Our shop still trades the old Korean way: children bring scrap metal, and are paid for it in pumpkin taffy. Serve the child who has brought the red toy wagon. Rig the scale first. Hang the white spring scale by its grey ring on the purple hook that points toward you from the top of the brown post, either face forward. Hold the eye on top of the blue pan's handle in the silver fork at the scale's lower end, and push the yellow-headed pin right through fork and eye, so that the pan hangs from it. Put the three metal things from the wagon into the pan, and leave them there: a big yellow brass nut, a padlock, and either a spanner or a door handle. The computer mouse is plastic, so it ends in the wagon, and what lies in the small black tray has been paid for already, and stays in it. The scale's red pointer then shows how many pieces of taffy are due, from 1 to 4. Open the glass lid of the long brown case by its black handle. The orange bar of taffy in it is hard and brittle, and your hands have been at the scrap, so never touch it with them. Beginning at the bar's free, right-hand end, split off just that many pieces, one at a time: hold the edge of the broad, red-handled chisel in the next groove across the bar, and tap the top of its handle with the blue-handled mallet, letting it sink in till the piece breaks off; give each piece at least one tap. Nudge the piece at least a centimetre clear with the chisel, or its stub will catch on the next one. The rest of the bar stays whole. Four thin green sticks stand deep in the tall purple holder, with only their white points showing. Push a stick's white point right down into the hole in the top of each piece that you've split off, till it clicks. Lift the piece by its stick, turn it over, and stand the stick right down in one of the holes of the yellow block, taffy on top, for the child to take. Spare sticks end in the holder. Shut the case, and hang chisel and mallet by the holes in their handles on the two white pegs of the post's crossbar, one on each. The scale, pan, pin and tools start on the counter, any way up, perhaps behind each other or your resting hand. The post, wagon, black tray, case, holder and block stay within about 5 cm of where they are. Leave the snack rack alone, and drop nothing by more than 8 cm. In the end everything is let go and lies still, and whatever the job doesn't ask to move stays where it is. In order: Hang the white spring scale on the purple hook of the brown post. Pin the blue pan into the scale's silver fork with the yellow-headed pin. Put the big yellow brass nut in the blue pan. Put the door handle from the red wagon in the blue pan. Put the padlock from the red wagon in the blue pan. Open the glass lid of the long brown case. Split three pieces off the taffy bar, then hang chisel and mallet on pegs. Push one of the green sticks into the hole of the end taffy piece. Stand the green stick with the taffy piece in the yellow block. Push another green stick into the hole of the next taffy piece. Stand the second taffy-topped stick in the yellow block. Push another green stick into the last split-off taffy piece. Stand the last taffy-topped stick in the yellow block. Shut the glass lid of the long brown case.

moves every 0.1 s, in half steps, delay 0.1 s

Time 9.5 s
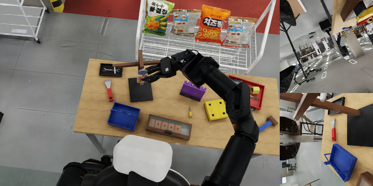C566 R506771387419558489513500401016e592705318 L531811285600502495499410457094e443775219

R501506496
R501506496498500501523
R501506496498500501523
R501506498498500501520
R500500500500500500510
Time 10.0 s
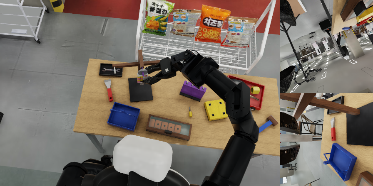C566 R506772386419558489513499401035e592705318 L531811285600502495499410457094e443775219

hold
hold
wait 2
R520484505
R541472505
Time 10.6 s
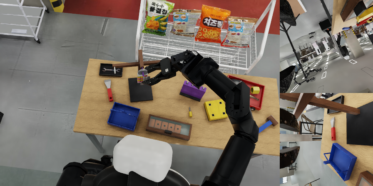C566 R507772386419558488513498401038e593705318 L531811285600502495499410457094e443775219

R553462510
R553462510
R541480505498508501500
R534502501498514499500
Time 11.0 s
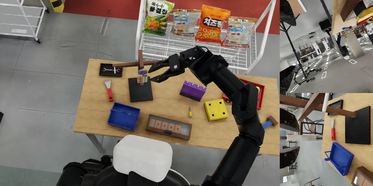C566 R517765388419557491510499401038e598702314 L531811285600502495499410457094e443775219

R543536482491530498500
R555556474487546497500
R570578454481554493500
R569584443479560493500
